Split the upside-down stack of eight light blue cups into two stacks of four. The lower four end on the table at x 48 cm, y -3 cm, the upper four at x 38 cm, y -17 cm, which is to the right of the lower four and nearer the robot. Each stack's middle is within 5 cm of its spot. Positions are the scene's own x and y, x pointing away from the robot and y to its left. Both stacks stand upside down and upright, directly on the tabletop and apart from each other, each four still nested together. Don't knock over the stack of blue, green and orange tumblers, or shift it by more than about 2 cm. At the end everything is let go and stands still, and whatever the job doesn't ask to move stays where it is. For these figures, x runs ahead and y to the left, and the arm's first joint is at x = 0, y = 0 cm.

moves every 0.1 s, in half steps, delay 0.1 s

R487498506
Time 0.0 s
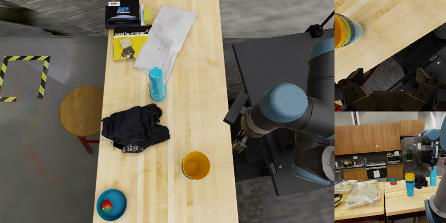C572 R560677290502600499555499584085

R455490527
R406484558
R360482592
R329492623501500502500
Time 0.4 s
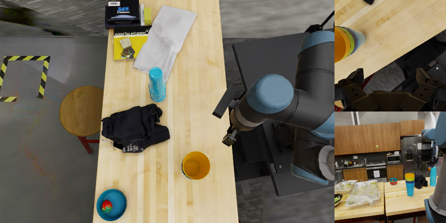C572 R549675297502600499555500584085

R311508649
R306528672
R316548683
R338564683501500502500
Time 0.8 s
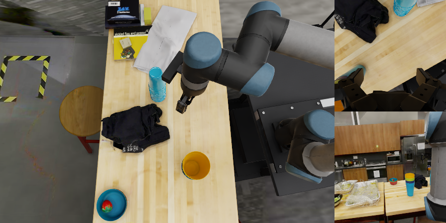C572 R515676324501600500555500584085

R368572666
R404566635
R442546587
R477524540
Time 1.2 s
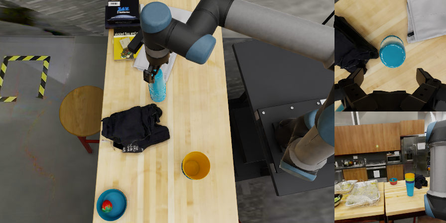C572 R492687352500600500554500584085

R496510511
R501506502
R501506502
R503506501
R503504501
R502504499
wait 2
R500514500
R499526498
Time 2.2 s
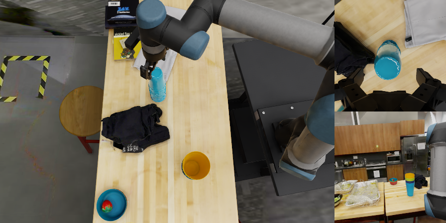C572 R490689355500600500555500584085

R498534496
R500536496
R500528496
R500528496
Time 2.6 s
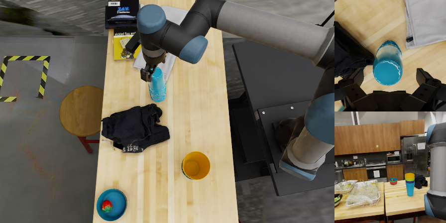C572 R490695355500600500555500584085

R500530496
R500536496
R499536494
R497528495
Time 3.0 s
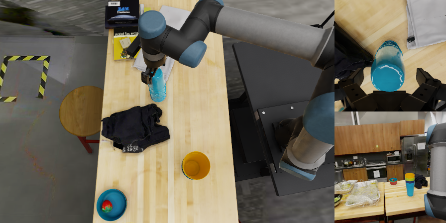C572 R490700354500600500555500584085

R500526496
R501524497
R501518497500500500460
R499508498500500500460
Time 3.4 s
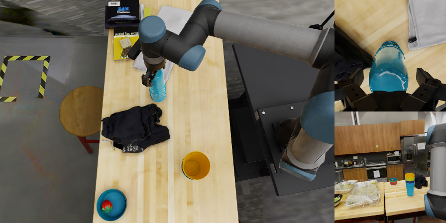C572 R490704354500600500555500584085

R499500498500500500460
R501498497500500500460
R501498497500500500460
R501496497500500500460
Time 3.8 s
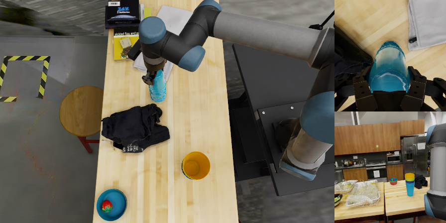C572 R490704354500600500555500584057

R501496497500500500460
R501496497
R501492497
R501488497
R499478498
R497466499
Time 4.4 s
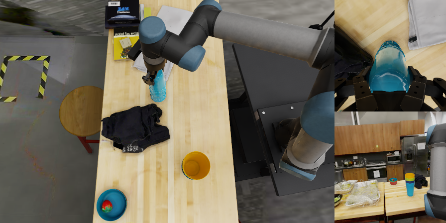C572 R490704354500600500555500584057

R497458499
R499466498
R499466498
R497464499
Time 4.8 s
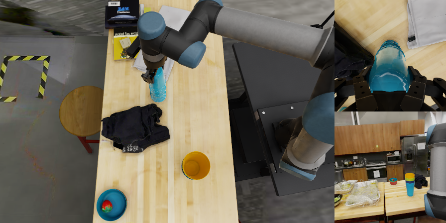C572 R490700354501600500555500584057

R497456499
R497456499
R499454498
R499454498
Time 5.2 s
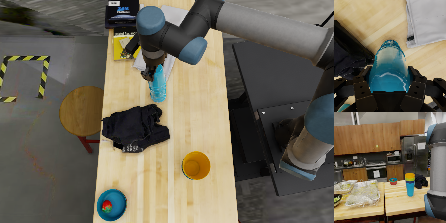C572 R490694354501600500555500584057

R499454498
R497456499
R497454499
R499454498
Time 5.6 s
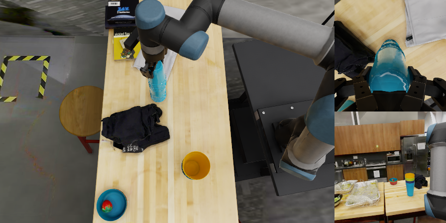C572 R490688354501600500555500584057

R499454498
R499456498
R499456498
R499456498
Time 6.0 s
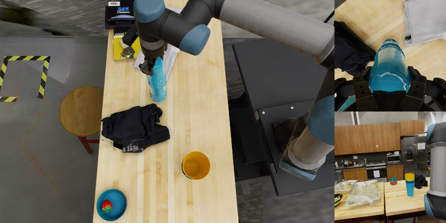C572 R490682354501600500555500584057

R499454498
R499454498
R499466498
R499480498
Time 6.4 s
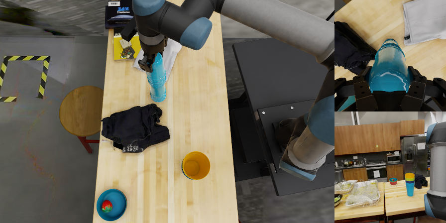C572 R490676354501600500555500584057

R499488498
R499490498
R499490498
R499490498
R499492498
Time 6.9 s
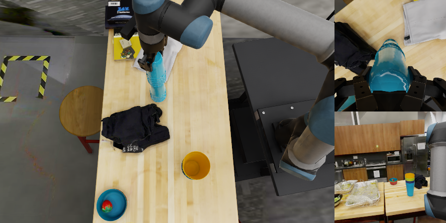C572 R490675354500600500555500584057

R500494500
R500496500
hold
hold
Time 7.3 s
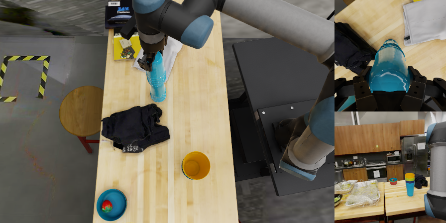C572 R490674354500600500555500584057

R509500496
R530500488
R561504474
R590510460
R615520448
R629528441
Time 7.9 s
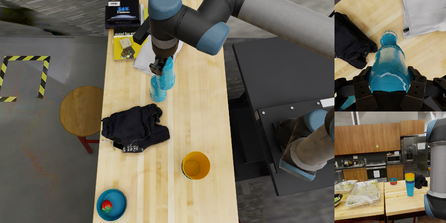C572 R501675348500600500555500584057

R638540436
R637548434
R629556436
R612556442
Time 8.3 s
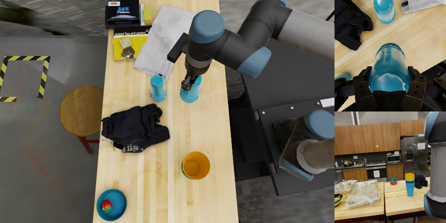C572 R526681337500600500555500584057

R587550455
R555534471
R525518488
R507508496
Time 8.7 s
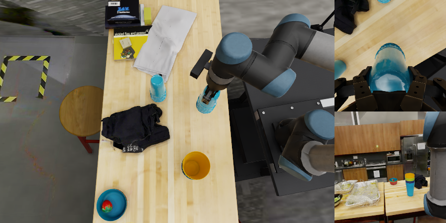C572 R540688329499600500555500584057

R503506501
R503506501
R501504502
hold
